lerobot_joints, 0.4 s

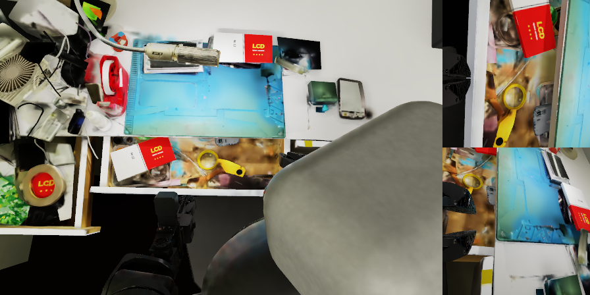R joints 44 -39 23 -135 -57 12 -30, 214 -97 41, 60 34 -73, -6 -89 -46, 25. L joints 56 26 -4 -134 23 37 7, 166 193 -30, 51 -23 -83, -25 -96 11, 0. Camera 140 100 882, 16 -4 -99, -23 -97 0
{"right_j1.pos": 44.5, "right_j2.pos": -39.5, "right_j3.pos": 22.9, "right_j4.pos": -135.3, "right_j5.pos": -57.5, "right_j6.pos": 12.3, "right_j7.pos": -30.5, "right_grip.pos": 27, "left_j1.pos": 55.6, "left_j2.pos": 26.3, "left_j3.pos": -3.6, "left_j4.pos": -133.6, "left_j5.pos": 23.0, "left_j6.pos": 36.9, "left_j7.pos": 7.1, "left_grip.pos": 0}

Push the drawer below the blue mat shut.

{"right_j1.pos": 44.5, "right_j2.pos": -39.5, "right_j3.pos": 22.9, "right_j4.pos": -135.3, "right_j5.pos": -57.5, "right_j6.pos": 12.3, "right_j7.pos": -30.5, "right_grip.pos": 28, "left_j1.pos": 36.4, "left_j2.pos": 21.4, "left_j3.pos": -5.5, "left_j4.pos": -131.6, "left_j5.pos": 25.1, "left_j6.pos": 52.6, "left_j7.pos": 8.0, "left_grip.pos": 0}
